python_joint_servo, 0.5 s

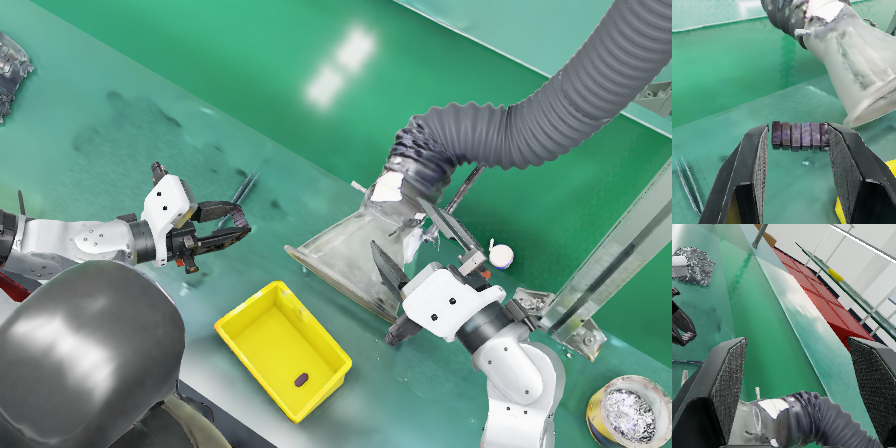R joints -42 -89 20 -7 71 -14 47, 291 -102 344, 37 93 -2, 79 -30 53, 56. L joints -48 98 -78 -45 -76 -18 20, 276 104 161, 80 -51 -32, -51 -86 7, 31. Camera 14 -213 964, 36 24 -90, 55 -83 0
right.servo_j([-0.741, -1.547, 0.356, -0.127, 1.247, -0.247, 0.828])
right.gripper.move(0.056)
left.servo_j([-0.843, 1.707, -1.356, -0.781, -1.326, -0.321, 0.357])
left.gripper.move(0.031)

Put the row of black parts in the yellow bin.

left.servo_j([-0.828, 1.771, -1.362, -0.831, -1.238, -0.401, 0.184])
left.gripper.move(0.024)
